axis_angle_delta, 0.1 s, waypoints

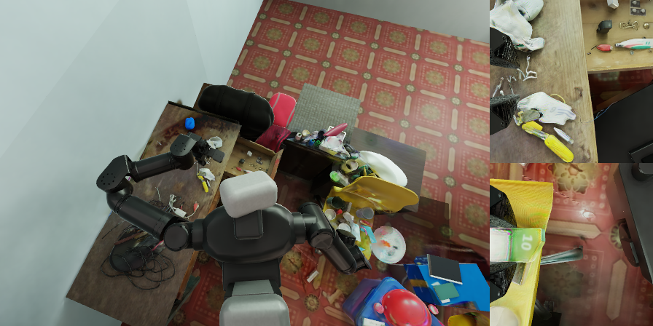R -53 -509 -334, 13 -1 -99, 94 -30 12, 39. L 380 201 117, 0 0 -100, -87 50 0, 30. Camera 4 3 1162, 31 -1 -95, -7 -100 -1

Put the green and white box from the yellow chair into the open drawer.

right position: -0.1 0.0 0.0; rotation: 0.25 0.26 -0.93 0.5; gripper: 3.4
left position: 0.0 0.0 0.0; rotation: -0.43 -0.63 -0.64 0.2; gripper: 3.2
